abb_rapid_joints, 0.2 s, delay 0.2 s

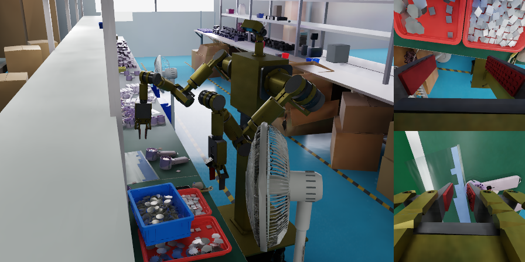R joints -43 89 -129 79 28 -112 -38, 557 -298 135, 7 0 -100, -98 17 -7, 26. L joints -126 -106 90 -109 25 144 10, 409 442 168, 0 2 -100, 2 -100 -2, 83. Camera 949 1676 891, -32 -88 -34, -94 34 0
T_ROB_R: MoveAbsJ [-43.1,89.3,-129.3,79.0,28.3,-111.9,-38.5], vmax, fine, tool0;
T_ROB_R: g_MoveTo 26.0;
T_ROB_L: MoveAbsJ [-126.2,-106.2,89.6,-108.5,24.8,143.7,9.8], vmax, fine, tool0;
T_ROB_L: g_MoveTo 83.0;

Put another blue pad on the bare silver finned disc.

T_ROB_R: MoveAbsJ [-43.0,89.7,-128.9,69.3,27.7,-104.8,-47.1], vmax, fine, tool0;
T_ROB_R: g_MoveTo 25.9;
T_ROB_L: MoveAbsJ [-126.7,-106.0,89.4,-108.1,24.6,143.7,9.8], vmax, fine, tool0;
